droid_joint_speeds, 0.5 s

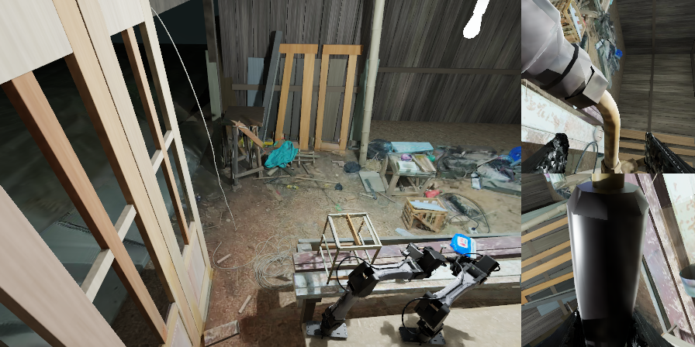R joints -57 56 69 -58 -41 73, 227 -372 306, 84 -9 -54, -48 34 -81, 27. L joints -73 107 99 -12 -40 -98, 260 -258 323, 82 -51 -27, 17 -23 96, 51. Camera -672 513 1453, 80 6 -59, 7 -100 0

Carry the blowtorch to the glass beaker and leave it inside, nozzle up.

[0.00, 0.00, 0.00, 0.00, 0.00, 0.00, 1.00, 0.04, 0.09, 0.09, 0.01, 0.04, 0.02, 0.63]
